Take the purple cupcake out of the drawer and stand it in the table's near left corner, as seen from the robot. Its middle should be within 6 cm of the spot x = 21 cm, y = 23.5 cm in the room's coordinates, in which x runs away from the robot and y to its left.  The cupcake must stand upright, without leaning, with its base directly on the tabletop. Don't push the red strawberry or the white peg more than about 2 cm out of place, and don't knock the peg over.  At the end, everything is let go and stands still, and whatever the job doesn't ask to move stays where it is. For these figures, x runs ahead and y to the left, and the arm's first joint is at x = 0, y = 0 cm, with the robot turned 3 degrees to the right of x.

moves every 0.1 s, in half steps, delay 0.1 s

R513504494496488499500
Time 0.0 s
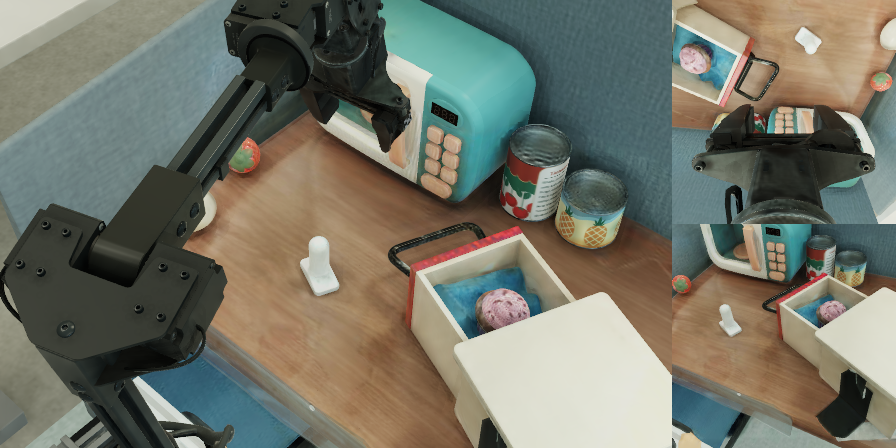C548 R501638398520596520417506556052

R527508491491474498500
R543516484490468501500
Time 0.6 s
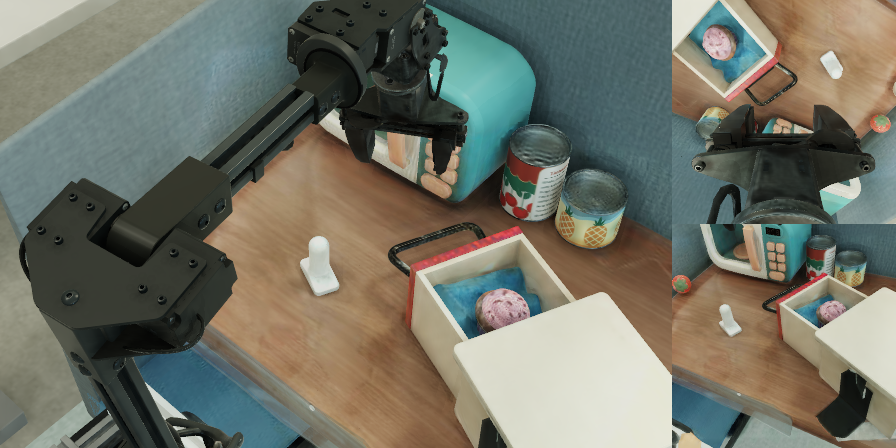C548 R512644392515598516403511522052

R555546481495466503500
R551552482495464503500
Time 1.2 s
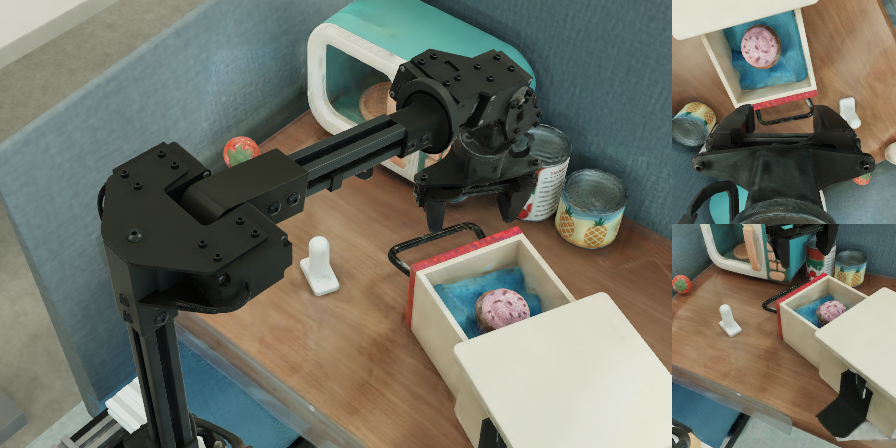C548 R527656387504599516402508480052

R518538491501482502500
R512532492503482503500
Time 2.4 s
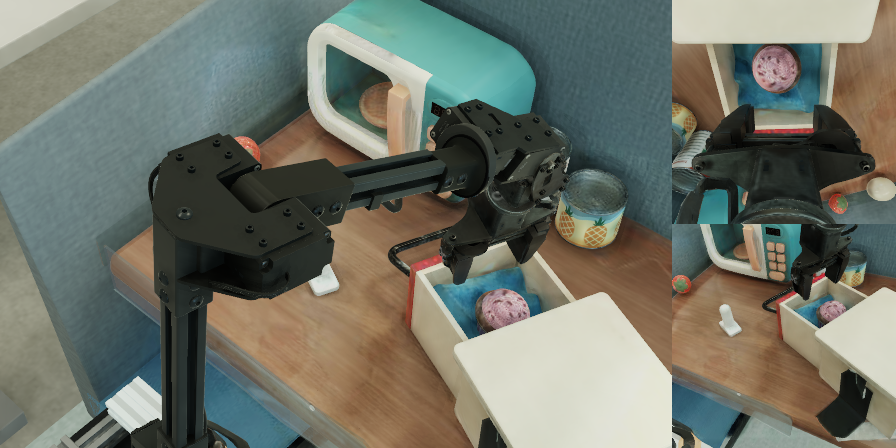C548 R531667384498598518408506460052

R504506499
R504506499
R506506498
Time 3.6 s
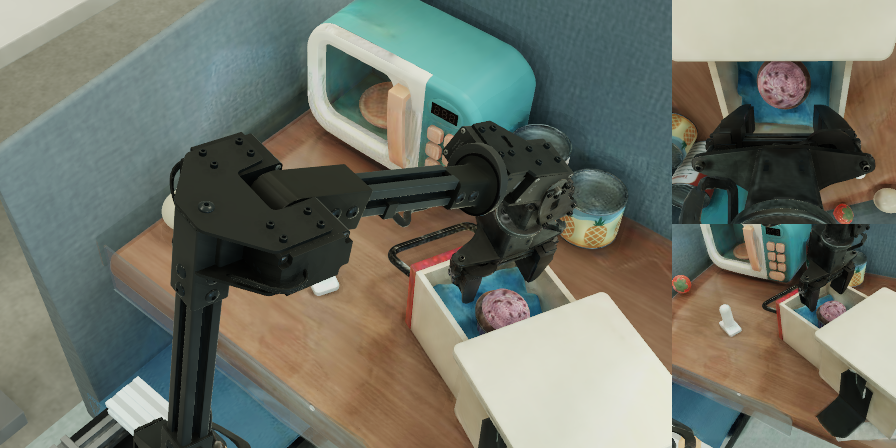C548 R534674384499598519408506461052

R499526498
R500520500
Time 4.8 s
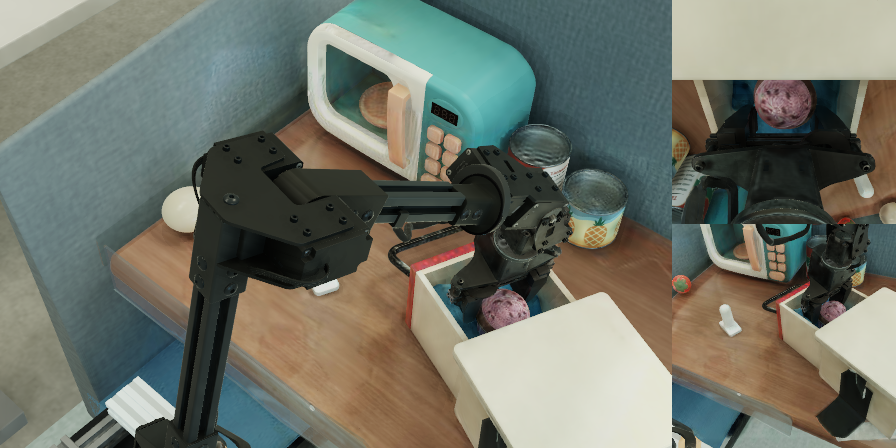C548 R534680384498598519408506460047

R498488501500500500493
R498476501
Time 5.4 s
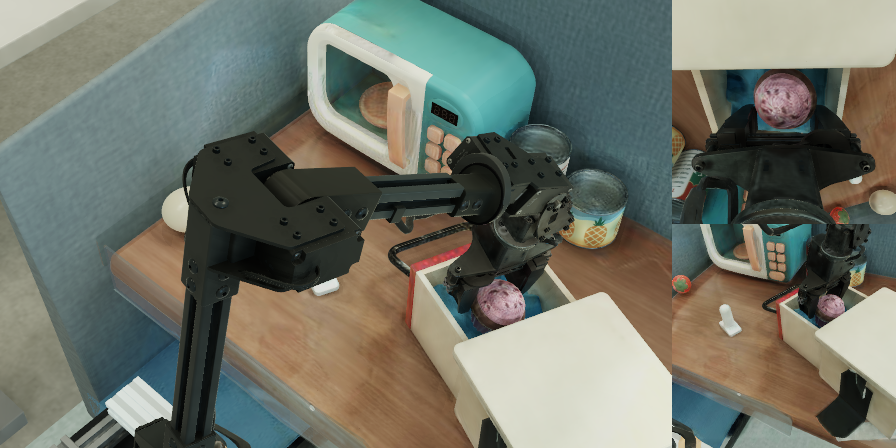C548 R532674383494598517408502460047

R500432515
R498438515
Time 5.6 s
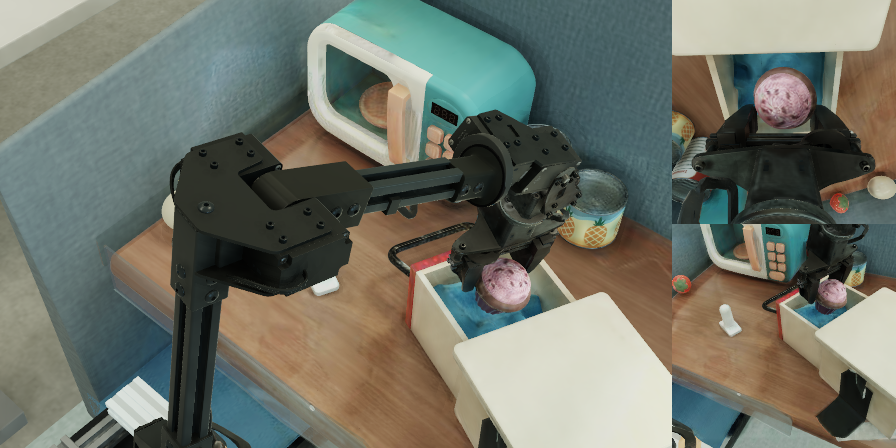C548 R533668384494598518408502462047

R499458511
R500478506
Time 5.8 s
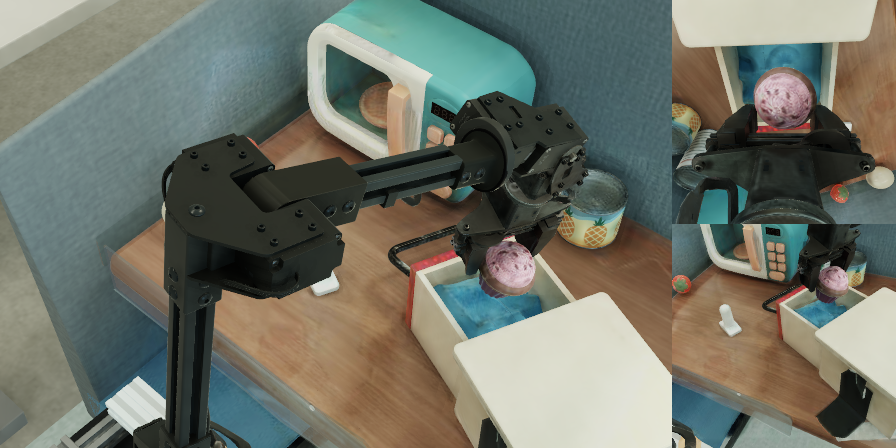C548 R533664385495598519407502462047

R497488505
R497488505
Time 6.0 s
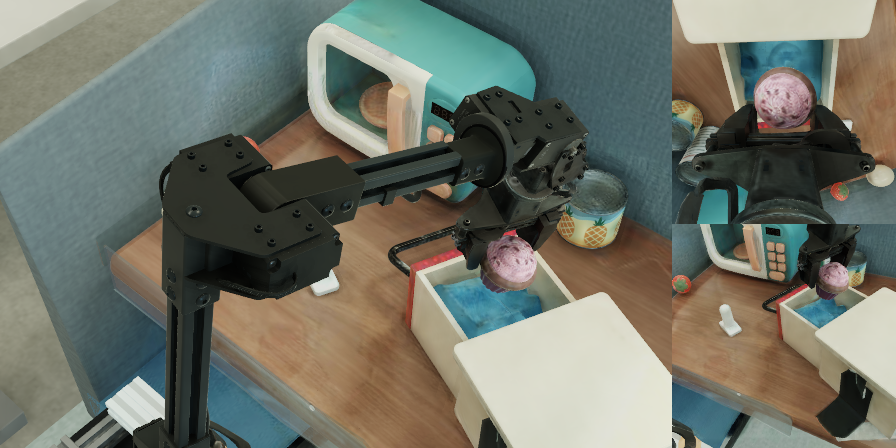C548 R533663385495598519407503462047

R497488505
R497488505
R499490504
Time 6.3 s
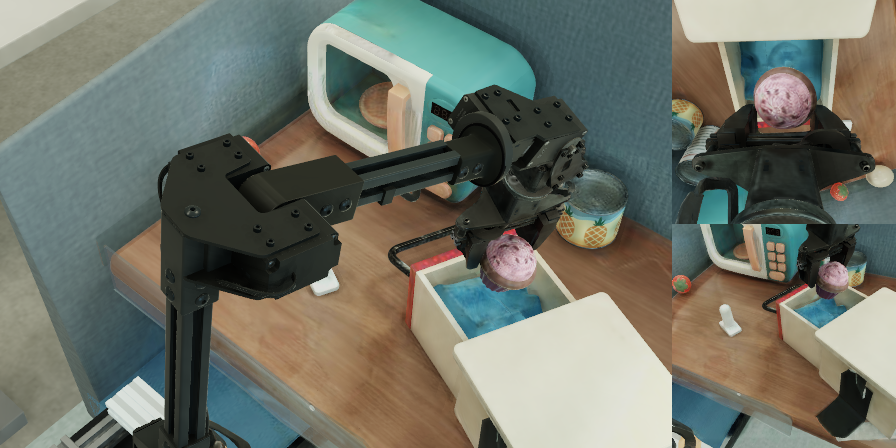C548 R533663385495598519408503462047

R499494504
R498496501
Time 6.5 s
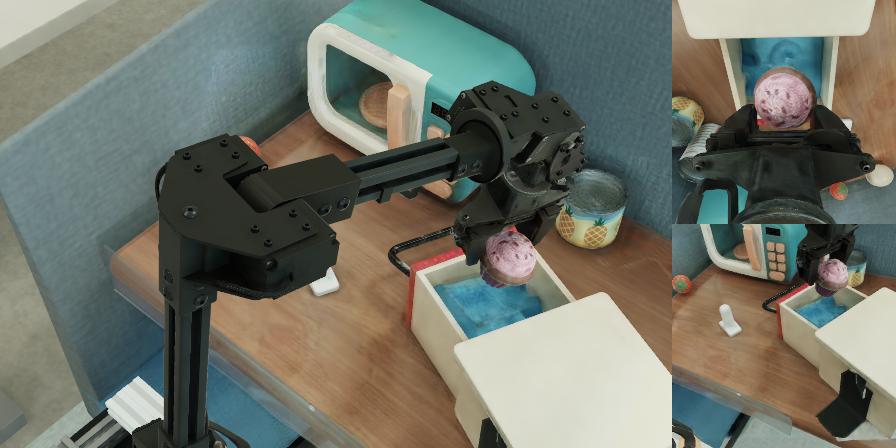C548 R533662385496598519408504462047

hold
hold
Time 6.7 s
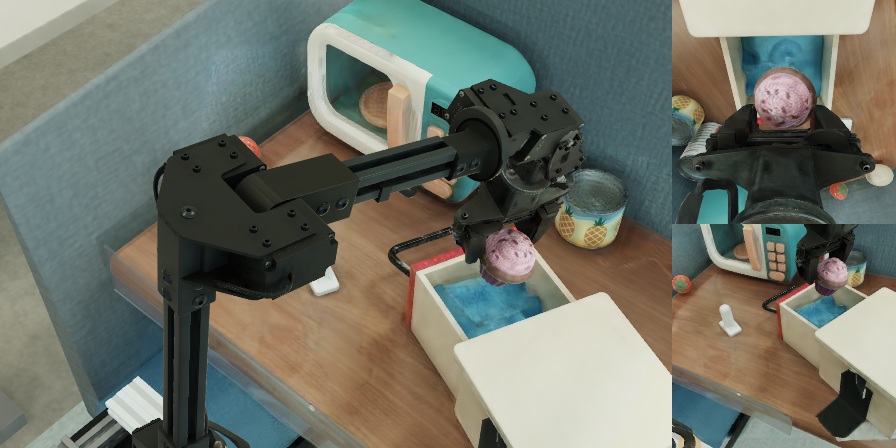C548 R533662386496598519408504462047

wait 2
R477498506499502496490
R456496512496504493490
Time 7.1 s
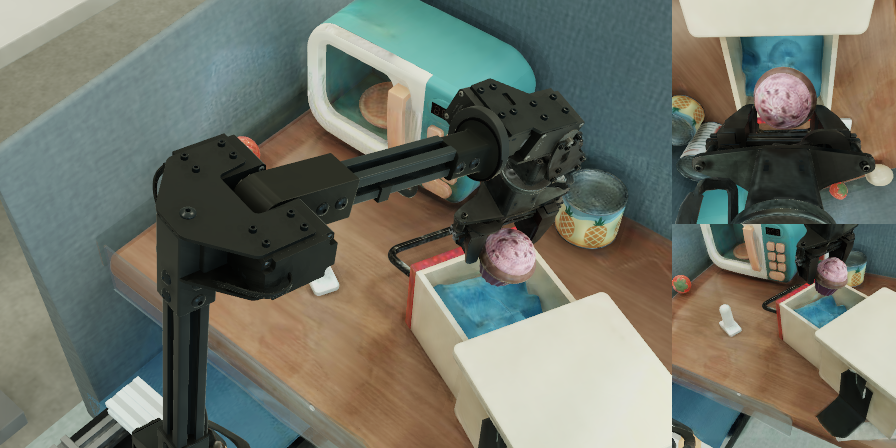C548 R532662386497598519407504462047

R434496518495502491490
R429502519498502492490
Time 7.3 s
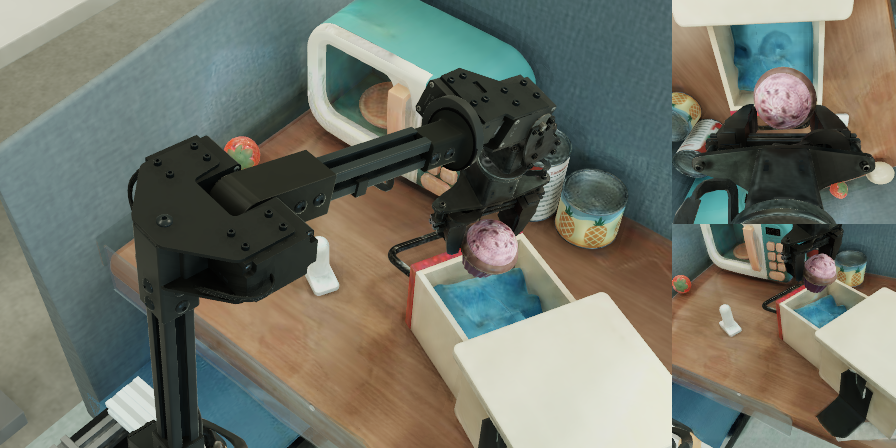C548 R527660387500599517407506464047

R429502519498502492490
R429502519496502493490
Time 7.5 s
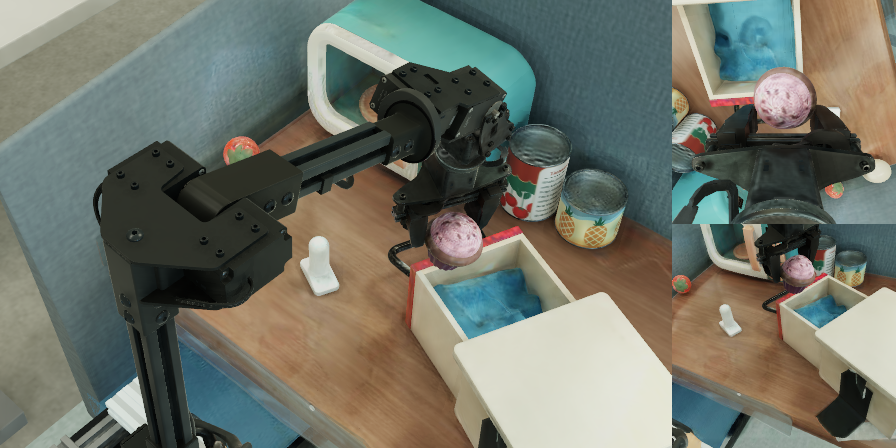C548 R520660389503599515406509466047

R427504520498500492490
R428506517498500492490
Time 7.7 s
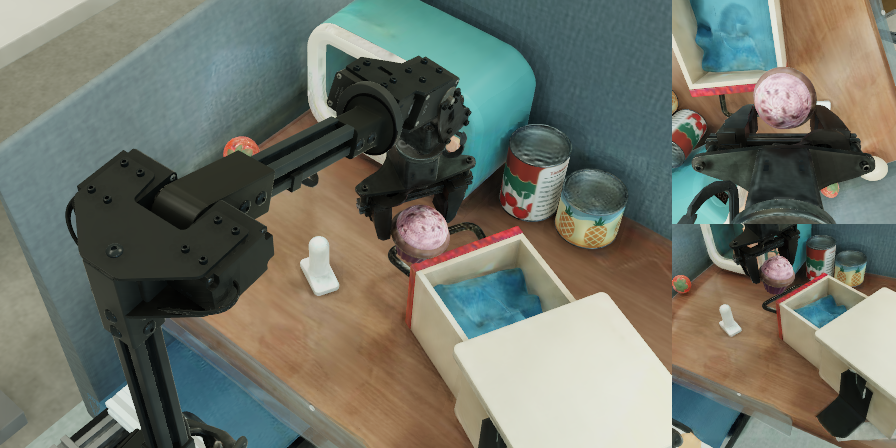C548 R513660391507599514406511468047

R428508517496500493490
R426512518496500493490
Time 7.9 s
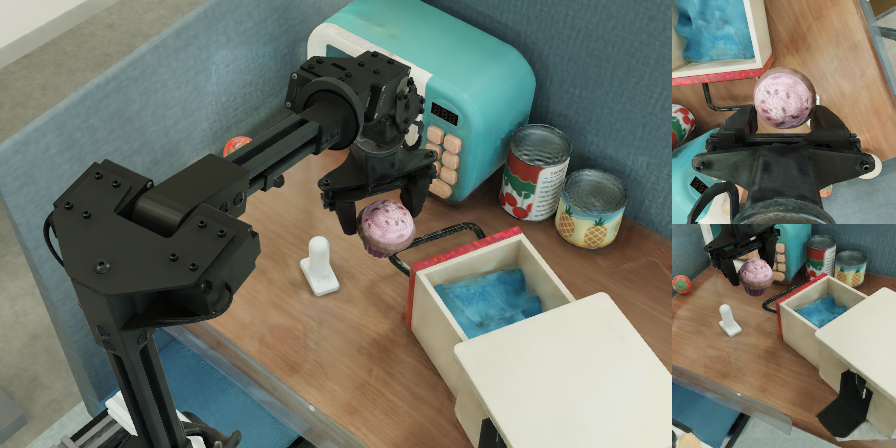C548 R507661393510599512406513469047

R428514517496500493490
R430516517496500493490
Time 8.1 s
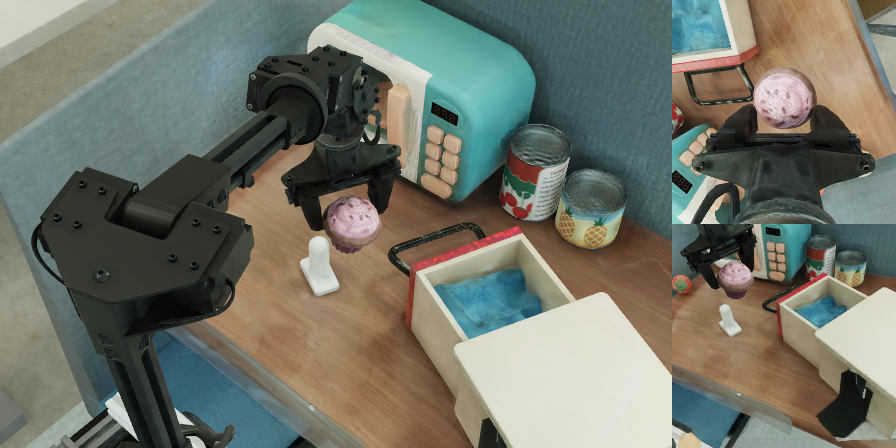C548 R500661394513599510406515471047

R429518519496500493490
R428520517496500493490
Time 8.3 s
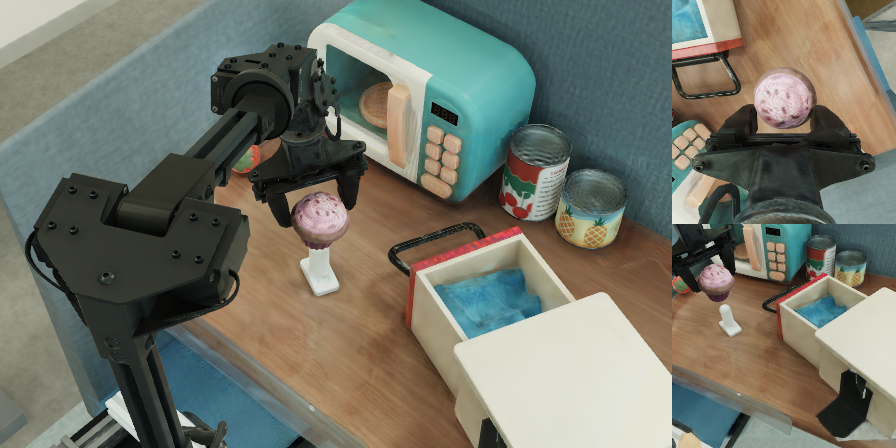C548 R493662396516598509406518473047

R430530517496498493490
R431538514494500493490
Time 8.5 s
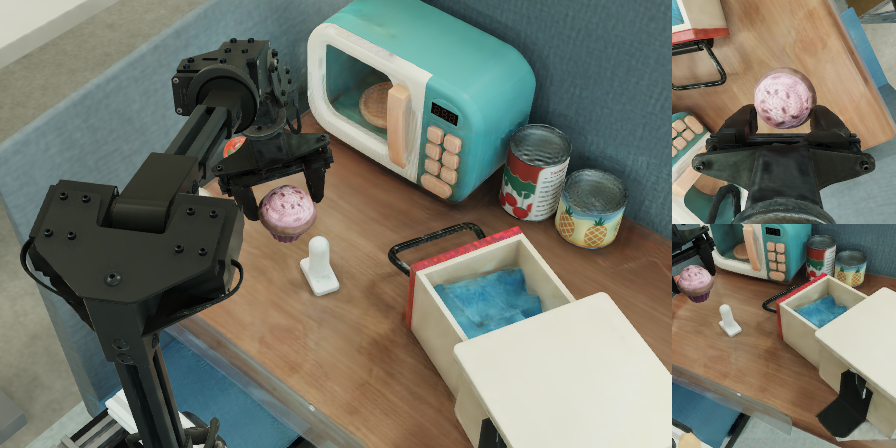C548 R486662398520598509406521474047

R433544514492500494490
R443552511492500492490
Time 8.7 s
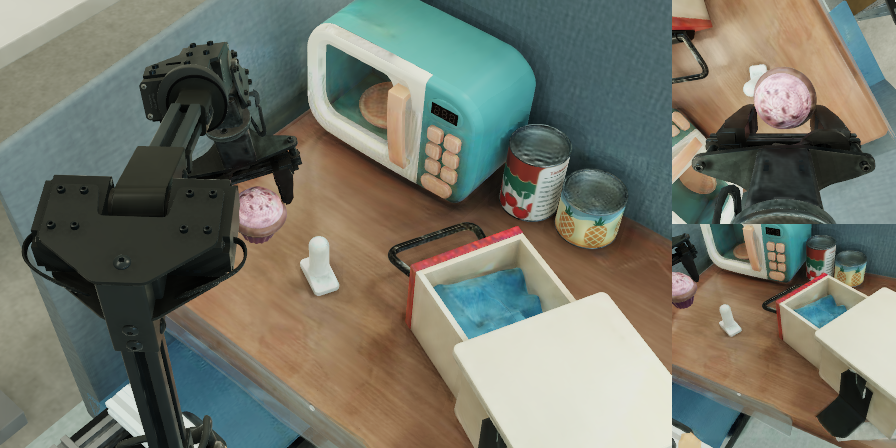C548 R479665400522597507406523476047

R449560510492500492490
R451564509492500494490
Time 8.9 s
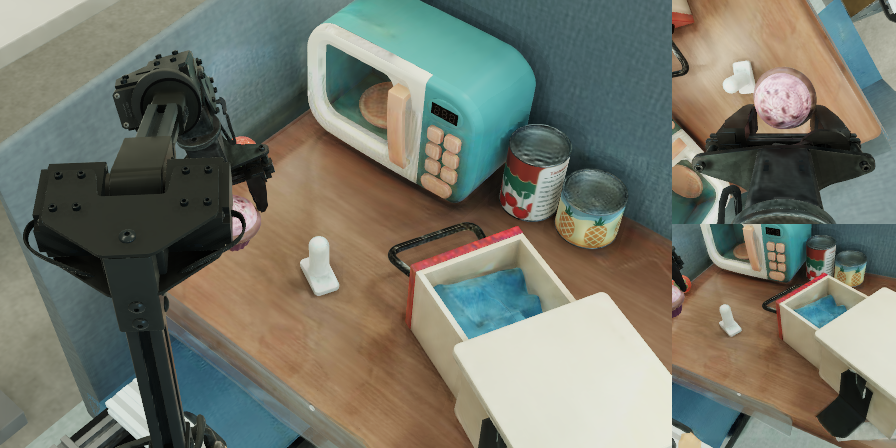C548 R475668401525597506406525476047

R464566506493498498490
R480562501
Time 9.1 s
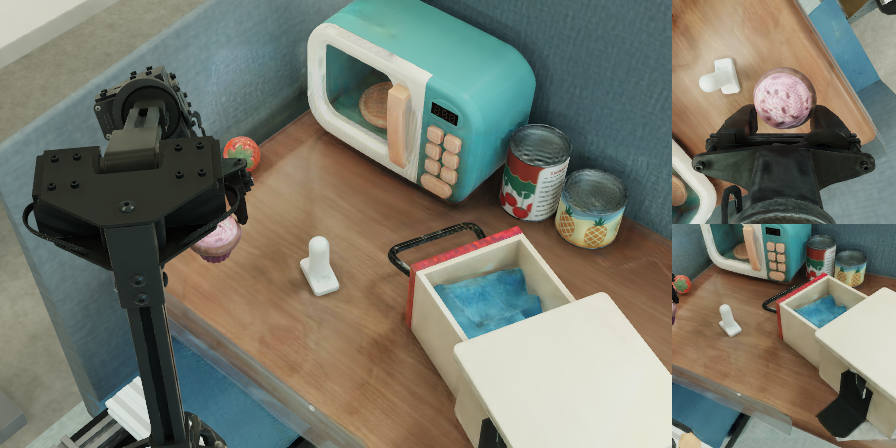C548 R470675402527596504407527476047

R491552498
R493546496
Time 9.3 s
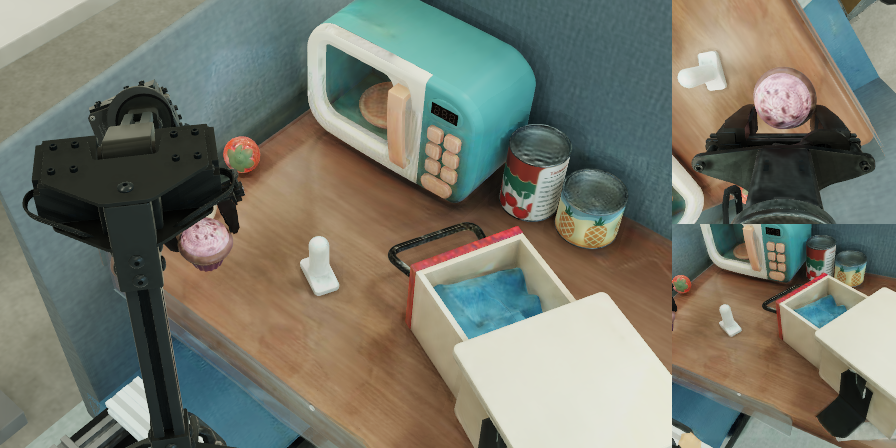C548 R468680403527596504407527476047

R495532495
R498530492
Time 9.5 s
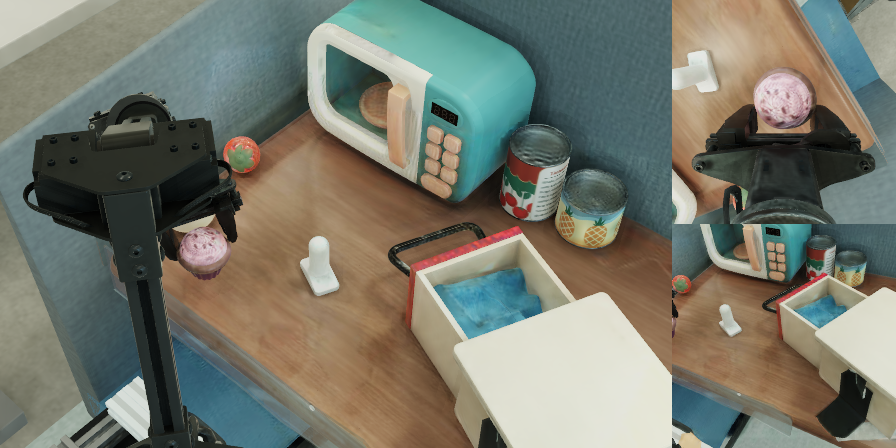C548 R467682404527596504407527476047

R498530494
R500528494
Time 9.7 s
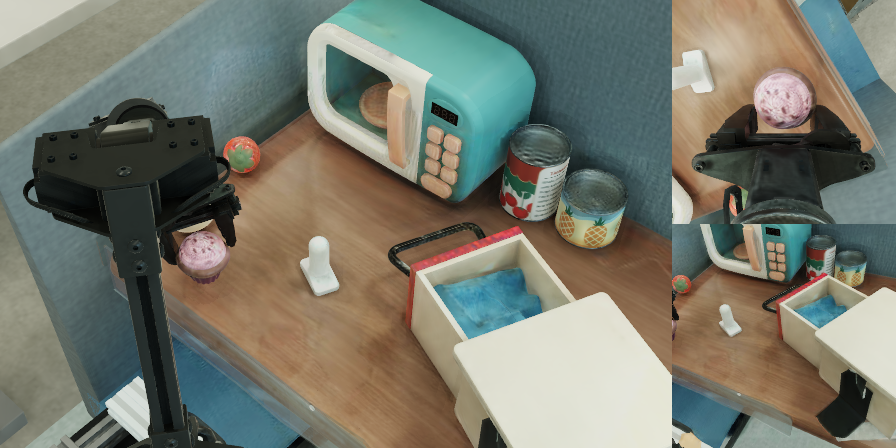C548 R467685404527596504407527476047

R500526494
R500526494
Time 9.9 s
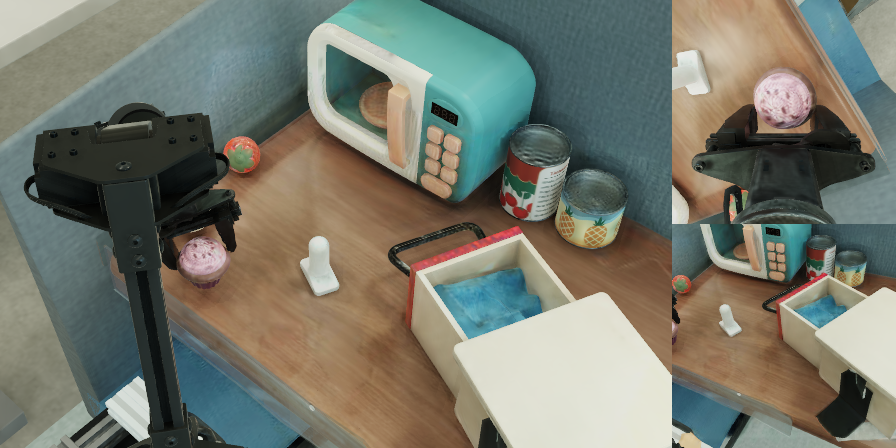C548 R467686404527596504407527476047

R500526494
R500526494
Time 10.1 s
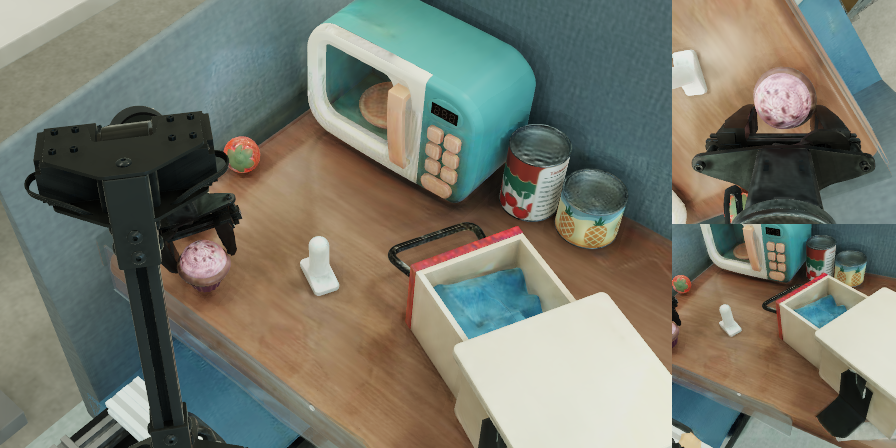C548 R467688404527596504407527476047

R500520492
R500514492
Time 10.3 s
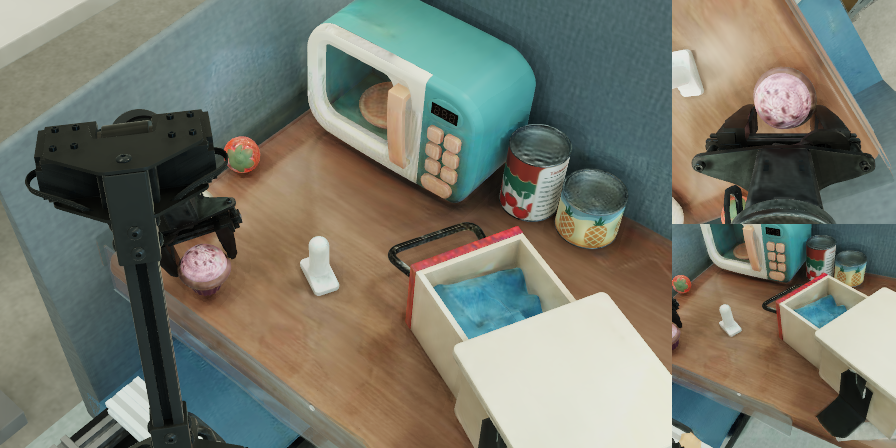C548 R467689404527596504407527476047

R500510494
R500510494
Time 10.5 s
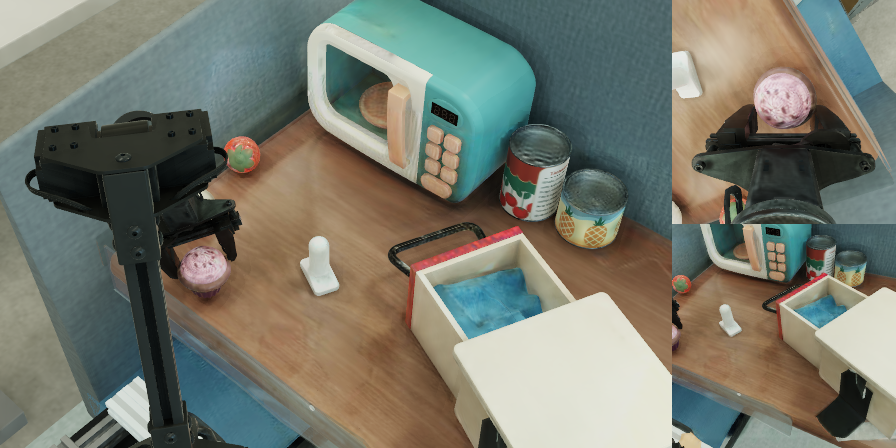C548 R467689404527596503407527476047

R500510494
R500510494
R501508496
R499506496
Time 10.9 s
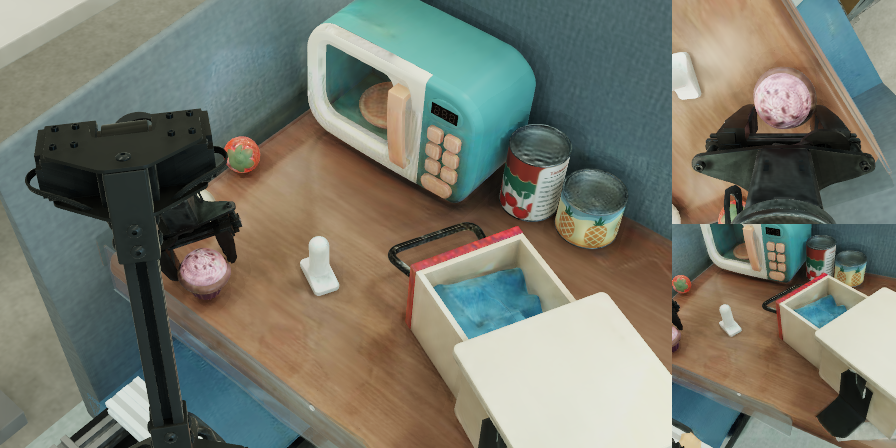C548 R467690404527596503407527476047

R499504498
hold
R501504498
R501504498
hold
R499500502500500500514
R497498505499500498506
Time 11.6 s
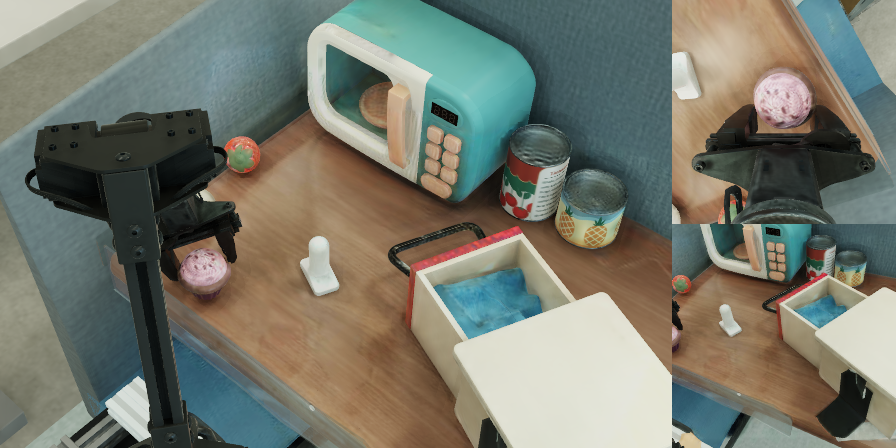C548 R467690404527596503407527476048

R499500511
R497496519
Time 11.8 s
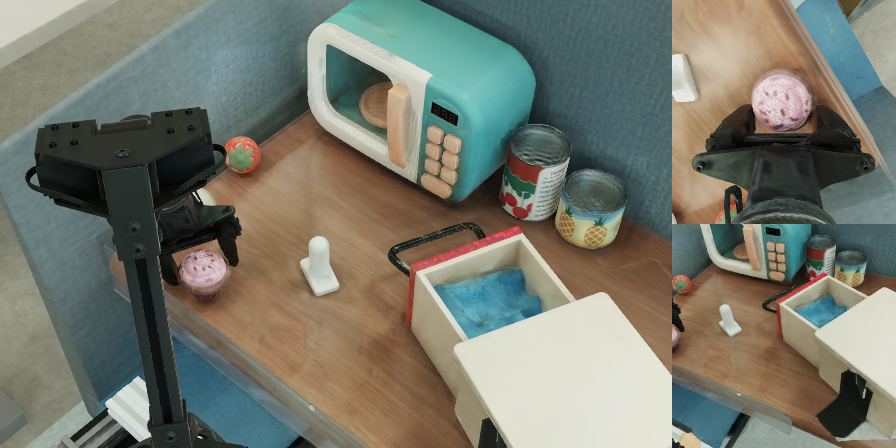C548 R467691403528596501407527475051

R495482520
R496468516
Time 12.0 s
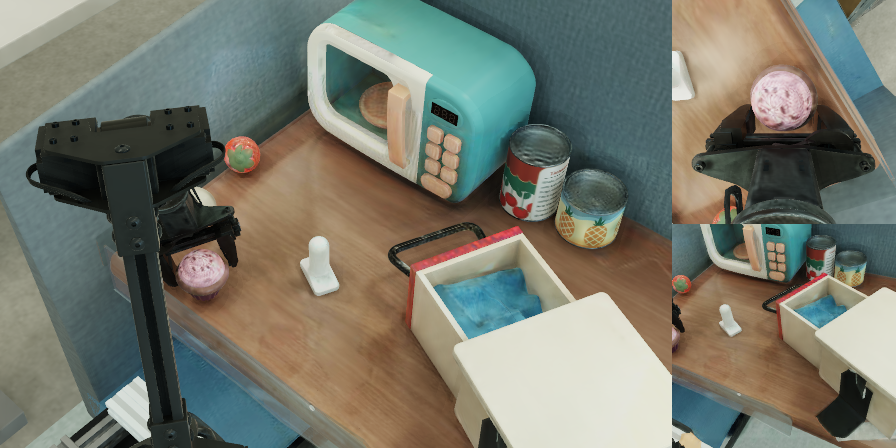C548 R466692404528596501407527475051

R491452511
R488440509
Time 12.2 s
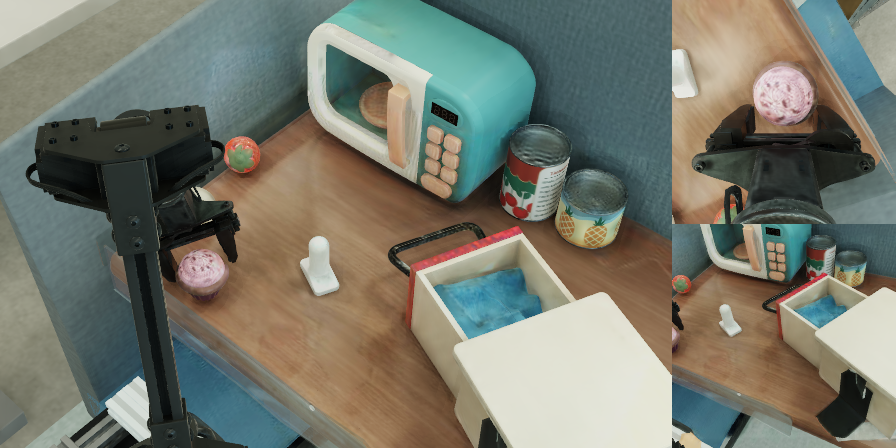C548 R466690404529596499407528475051

R488418509507500502500
R492400510507500502500
